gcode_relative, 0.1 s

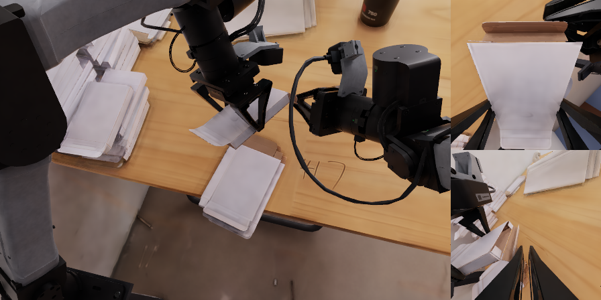R 380 -17 101, 48 74 -47, 57 -67 -47, 11. L 325 76 115, -26 -34 -90, -50 -75 43, 86. Camera 40 -10 558, 43 19 -88, 23 -97 -10

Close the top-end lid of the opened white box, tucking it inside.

T1 G91 G1 X0.0 Y0.0 Z0.0 A0.0 B0.0 C0.0 S11.8
T2 G91 G1 X0.0 Y0.0 Z0.0 A0.0 B0.0 C0.0 S83.6
